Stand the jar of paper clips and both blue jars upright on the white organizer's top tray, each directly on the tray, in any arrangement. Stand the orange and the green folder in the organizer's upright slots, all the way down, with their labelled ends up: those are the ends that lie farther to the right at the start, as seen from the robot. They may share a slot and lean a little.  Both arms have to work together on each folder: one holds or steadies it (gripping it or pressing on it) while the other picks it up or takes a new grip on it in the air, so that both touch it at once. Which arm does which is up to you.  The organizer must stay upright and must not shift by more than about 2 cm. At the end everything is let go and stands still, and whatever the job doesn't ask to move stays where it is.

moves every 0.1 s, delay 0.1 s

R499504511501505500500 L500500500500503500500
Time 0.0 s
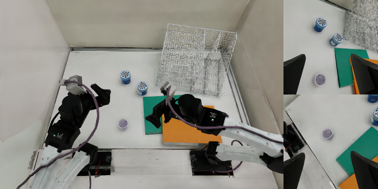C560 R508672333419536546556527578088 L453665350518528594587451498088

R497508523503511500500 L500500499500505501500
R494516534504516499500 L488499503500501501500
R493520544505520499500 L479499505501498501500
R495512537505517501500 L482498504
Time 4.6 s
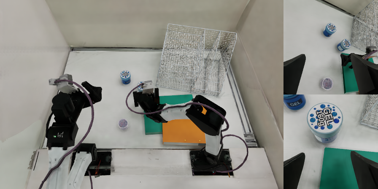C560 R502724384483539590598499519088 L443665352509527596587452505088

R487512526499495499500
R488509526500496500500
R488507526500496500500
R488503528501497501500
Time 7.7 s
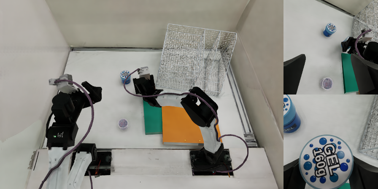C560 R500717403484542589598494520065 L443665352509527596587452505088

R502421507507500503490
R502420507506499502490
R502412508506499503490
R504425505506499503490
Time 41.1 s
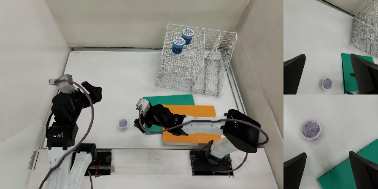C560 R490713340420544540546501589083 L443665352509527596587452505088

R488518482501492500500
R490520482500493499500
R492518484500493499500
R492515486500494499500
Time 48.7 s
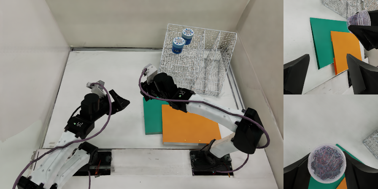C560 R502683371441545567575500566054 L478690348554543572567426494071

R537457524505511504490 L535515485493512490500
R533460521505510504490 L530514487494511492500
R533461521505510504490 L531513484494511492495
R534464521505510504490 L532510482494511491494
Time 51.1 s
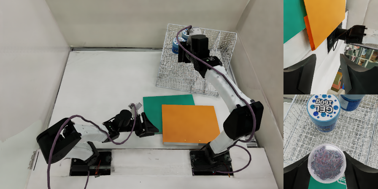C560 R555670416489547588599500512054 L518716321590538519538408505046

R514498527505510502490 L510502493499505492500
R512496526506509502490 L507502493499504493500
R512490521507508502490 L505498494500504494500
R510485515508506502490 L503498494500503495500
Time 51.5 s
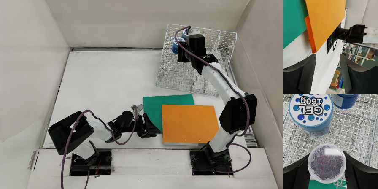C560 R556677420494550586600500507054 L520719321592536517535407507046

R508482511509504502490 L502501494500503497500
R507482509509503502490 L501506493499503499500
R507484508508503501490 L500508493499503500500
R507488506506503501490 L500508493499503500500
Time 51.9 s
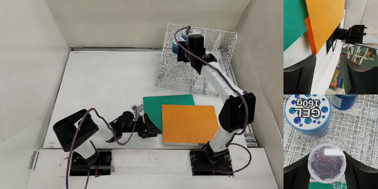C560 R556677422494550587600500506054 L521720321592535516534406508046

R506491505505502500490 L500508493499503500500
R506493505505502500490 L500508493499503500500
R506493505505502500490 L500505493500503499500
R506493504505502501490 L500501493500503499500
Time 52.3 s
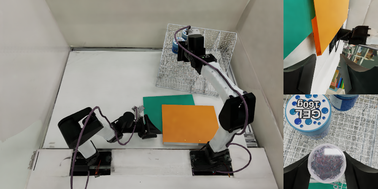C560 R556677422494549587600501506054 L521724321592537516536407509046

R506493505505502501490 L500499493501503498500
R506493504505502500490 L499498493501503498500
R506493504505502500490 L499498493501503499500
R506494504505502500490 L499499492500503499500
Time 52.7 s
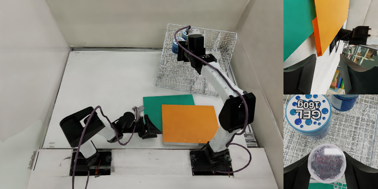C560 R556677422494549587600501506054 L521724321592536516536407509046

R506494503504502500490 L499500493
R506493502503502500490 L499499495
R505492501503502500490 L500498498
R503493500
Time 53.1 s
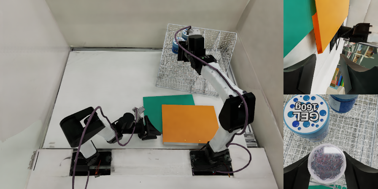C560 R557677423495547588600501505054 L521724319592536513535407508046

R502494499
R501495498
R500495498
R500496498
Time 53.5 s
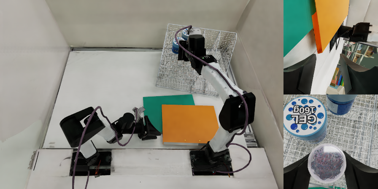C560 R558676424496546589600501504054 L521724319592536513535407508046

R500498498
hold
R500502499
R500503500
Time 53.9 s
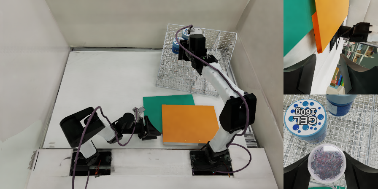C560 R558675423496545589600501504054 L521724319592536513535407508046

R500503500
R500503500
R500503500
R500502500
R500502500
R500502500
R499504501500499500490 L505503501500501500500
R499506502502499500490 L509505501
R499511501500500500490 L514507501500503500500
R499513500500500500490 L517507502
R499505501 L515503505
R499501502 L511500504
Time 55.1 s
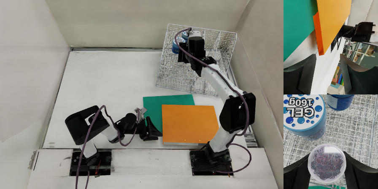C560 R558680422496547588600500504054 L524726318592537511536407508046

R498497503502500501515 L508499504
R499497502502500501515 L507500503
R499493490500500501514 L507501503
R499489477498500500500 L506501504
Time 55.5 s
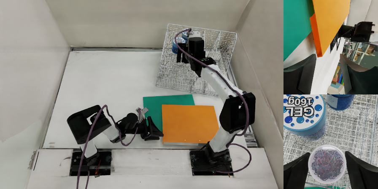C560 R558679423496546589600500504068 L525726318593536510535407507046

R499482466497501501500 L506501504
R500477460496502502500 L506501505
R497483464496501502500 L506501505
R492490462492502506500 L505501504
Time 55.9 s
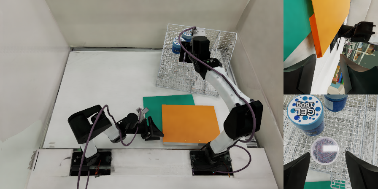C560 R560668414496542591600502503068 L526726319593536510535407507046

R490495460489504509500 L503501503
R490502467488504509500 L502501501
R490498465487505514500
R490492465486506519500
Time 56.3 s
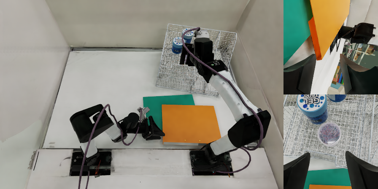C560 R558666405496548588600510500068 L526726319593536510535407507046

R491494463485508522500 L501500500
R491498463484509524500 L502500501
R493506463482510524500 L504500500
R494511464481511523500 L506501500
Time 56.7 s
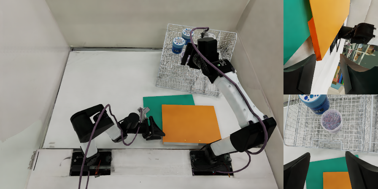C560 R558663397493554584596526491068 L527726319593536510535407506046

R495512466480512524500 L507502499
R497510465480512524500 L508503499
R500508468481513524500 L508502499
R501506470482513523500 L509502500
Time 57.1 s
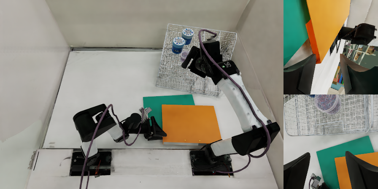C560 R557666389490564576587543475068 L529727319593536510535407506046

R499505470482513523500 L509501500
R497505469481513524500 L509501500
R496505468479513524500 L508501500
R495504467479513524500 L508501500
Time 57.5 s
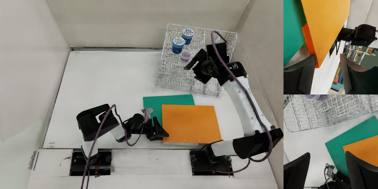C560 R559666382486571569572555458068 L532727318593536510535407506046

R494504466478513524500 L508502500
R493501466479514524500 L508502500
R493500465478514524500 L505501501
R493499465478514524500 L502501501
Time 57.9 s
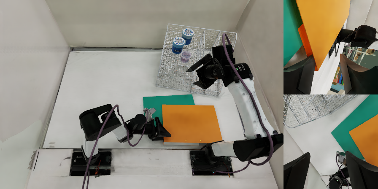C560 R559667373478577560551561439068 L535727318593535510535406506046

R492499464477514524500
R491499464477514524500
R490499464476514524500
R491499465476514523500
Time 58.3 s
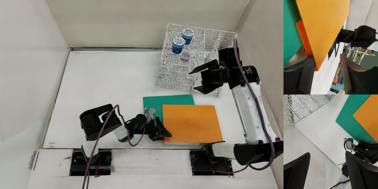C560 R559665366470580553529560425068 L535727318593535510535406506046

R491501465475514523500
R490502466475512522500
R490504471478510518500
R490506473479507516500
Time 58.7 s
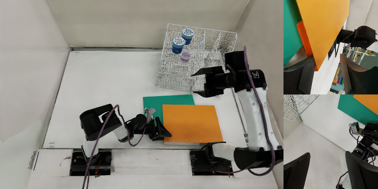C560 R558662360463580548510555417068 L535727319593535510535406507046

R490507476480505514500
R492508478481505513500
R492508479482504512500
R492507480483503511500
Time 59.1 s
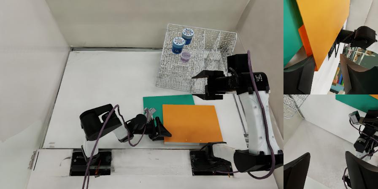C560 R557662355457579543500548412068 L535727319593535510535407507046

R495508486485503508500
R498509491487504506500
R498510493488503504500
R498510493489502504500
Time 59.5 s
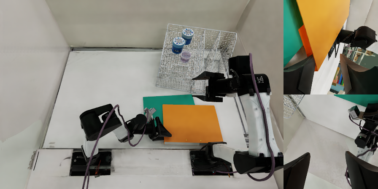C560 R557661353455579542495544411068 L535727319593535510535407507046

R497509493489501504500
R497510493490500503500
R496509492490500503500
R496509492490500503500
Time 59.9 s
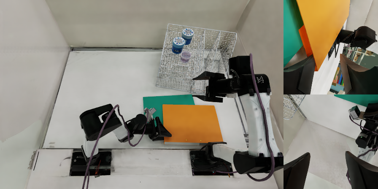C560 R557662353455579542494544410068 L535727319593535510535407507046

R496509493490500503500
R497507495492500503500
R498505497495500502500
R499502498
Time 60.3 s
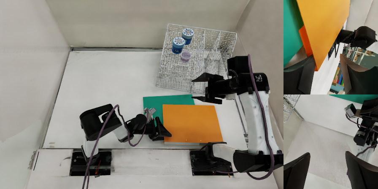C560 R557664352453581536493537407068 L535727319593535510535407507046

hold
hold
hold
hold
L499500499500500502460
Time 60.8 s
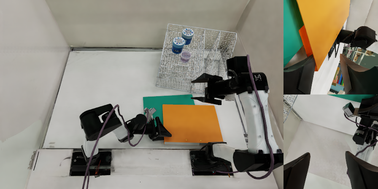C560 R556664351453581534492535407068 L535727319593535510535407507046

L498498498499500503460
L499491499500500502468
L500483500501501499492
L502479501502501496493
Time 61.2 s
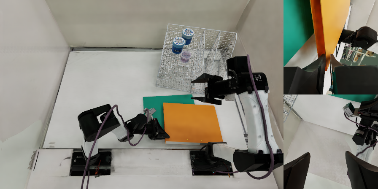C560 R556664351453581534492535407068 L535727318592537510537407508007

L503477501503502494494
L505479504503501492495
L507476506504502488500
L509479510505502488500
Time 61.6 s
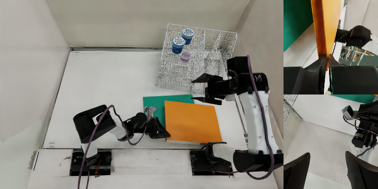C560 R556664351453581535492535407068 L536722319594534510533406506005

L510482515505501487496
L499494510502502494500
L487501503499502499500
L473491501495502501500
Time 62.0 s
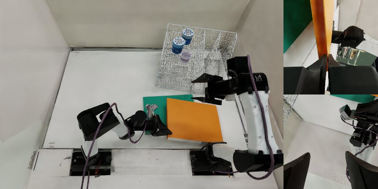C560 R556664351453581535492535407068 L537720322596527509527404505003

L461483501492502501498
L451467508488502499498
L448457514483502497498
L444457515477502496499
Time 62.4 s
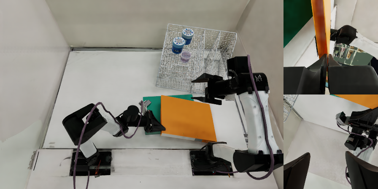C560 R556664351453581535492536407068 L527713326596528509526404511002

L442457511474503495499
L446461511473503494499
L452462513474502494499
L461464514475502494499
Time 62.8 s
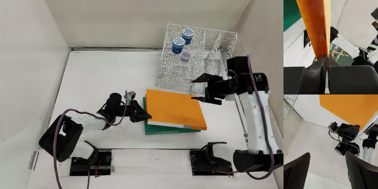C560 R556664351453581535492536407068 L507700337596525511520409537002

L467464515475502493499
L478471506481503494499
L481472505479503493499
L481470508477502493499
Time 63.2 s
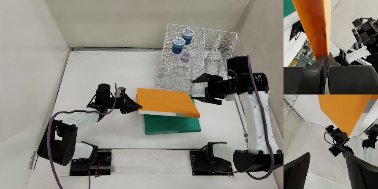C560 R556664351453581535492536407068 L498693344596524512514418556002

L482465514474500493499
L483463519473499493499
L490467517471500495499
L495472514468501496499
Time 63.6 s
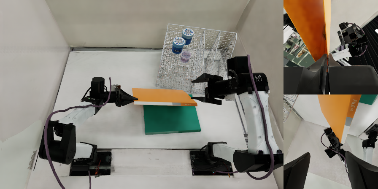C560 R556664351453581535492536407068 L493684352596524514506432573002

L498474509467502497499
L499476505467504498499
L500475503472505498499
L500474503477506498499
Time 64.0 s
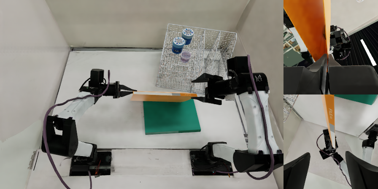C560 R556664351453581535492536407068 L493677359595529509505454589002

L500475501484505497499
L500475500491505496499
L500481497495504494499
L500484496498504494499
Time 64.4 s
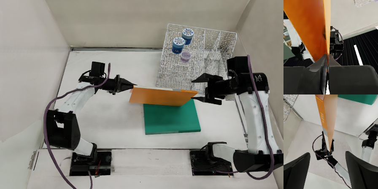C560 R556664351453581535492536407068 L493673361594533505507466594002

L500488495499504494499
L500488495499504494499
L500487496500504493499
L500487496500504493499
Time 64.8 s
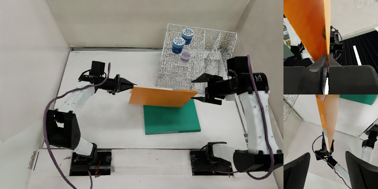C560 R556664351453581535492536407068 L493673361594533504507467594002

L500487496501504493499
L500487496501504493499
L500488496501504494499
L501491497501503495499
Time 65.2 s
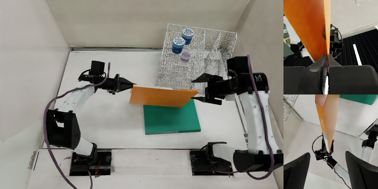C560 R556664351453581535492536407068 L493671360595530503507467594002

L501494498501502497499
L500498499
hold
hold
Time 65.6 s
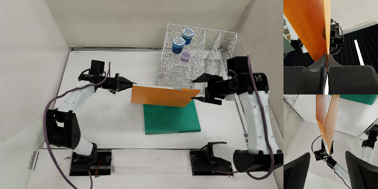C560 R556664351453581535492536407068 L493669360596527501508466594002

hold
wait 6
R498502510504501499500
R497504521509502498500
R493514526510502498500
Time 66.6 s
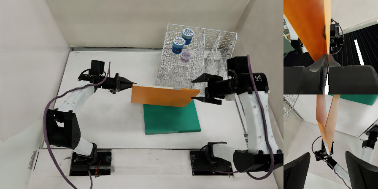C560 R557665353454581536491537407068 L493669360596526501508466594002

R489521526510501499500
R485528523507500500500
R485530522505501500500
R488518517505501500500
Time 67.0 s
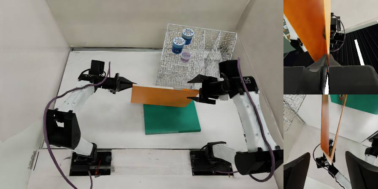C560 R554676358455581538491538408068 L493669360596526501508466594002

R488513515504500501495
R488512514504500501495
R488514509501499501494
R489516503498499501500
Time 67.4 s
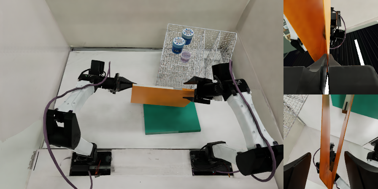C560 R551682361455581539491539408064 L493669360596526501508466594002

R492508502499499501492
R494503501500499501494
R495500501501499501495
R495499501
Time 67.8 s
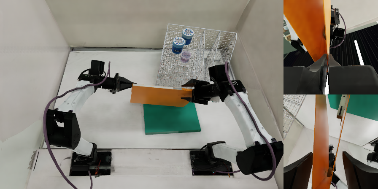C560 R550684361455581538490538408057 L493670360596527502508466594002

R495499501
R495499500
R496499500501498500493
R497500500500499500493
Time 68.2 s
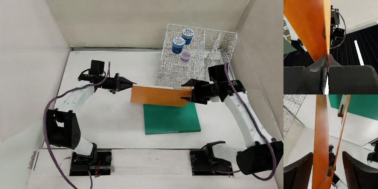C560 R549684361454580538490538408054 L493670360596527502508466594002

R499500500500499500495
hold
hold
hold
R500499500500500500460
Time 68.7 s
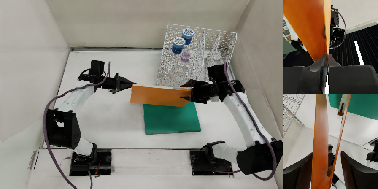C560 R549684361454581538491538408050 L493670360596527502508466594002

R500499500500500500460
R500499500500500500462
R500499500500500500486
R500498499500500501487
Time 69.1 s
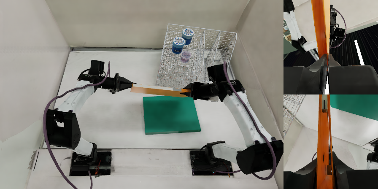C560 R549684362455581538491538408014 L493670360596527502508465593002

R500499499500500501487
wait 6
L499499500498500500514
R499499499 L497498499497501500512
R499499499 L491496498496500500515
R499497501 L485498498496498502500
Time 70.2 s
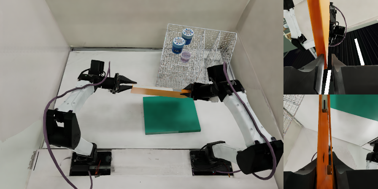C560 R549685361455581536491536407014 L493668359597525500509466594014

R498495502 L473498501498494503511
R499496502 L466495502500492503508
R506490498504498496490 L459496504503489503511
R515485494506496491490 L457497504505487504506
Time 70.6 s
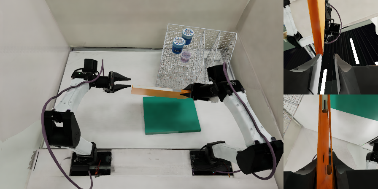C560 R549685361455581536491536407014 L483665362597524508501468595026

R522479489508494485490 L468503501511490505506
R529473488510493481490 L480506499516494506500
R535469488513492478490 L496514494522500508500
R539470486514491476490 L505524493525503509500
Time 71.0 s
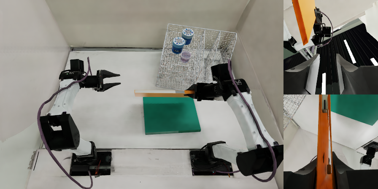C560 R555679358462583540502544410014 L475664364595524519493457590032

R542473486513492474490 L512536489527505510500
R542474486513491473490 L516543487529506511500
R533481489509493478490 L514537489524504510500
R531483491508494479490 L512538490524503511500
